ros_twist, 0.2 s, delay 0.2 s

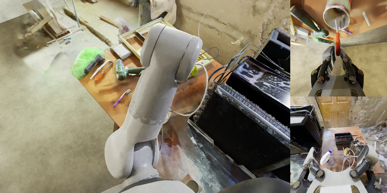R 457 -349 401, 93 26 -27, 26 -96 -1, 126. L 172 614 168, -44 39 -81, -49 -86 -15, 14. Camera -22 79 865, 20 52 -83, 93 -36 0

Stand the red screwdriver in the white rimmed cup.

right_twist: {linear: {x: 0.000, y: 0.000, z: 0.000}, angular: {x: 0.00, y: 0.00, z: 0.00}}
right_gripper: {position: 0.126}
left_twist: {linear: {x: 0.016, y: -0.003, z: -0.096}, angular: {x: 0.00, y: -0.01, z: 0.00}}
left_gripper: {position: 0.000}
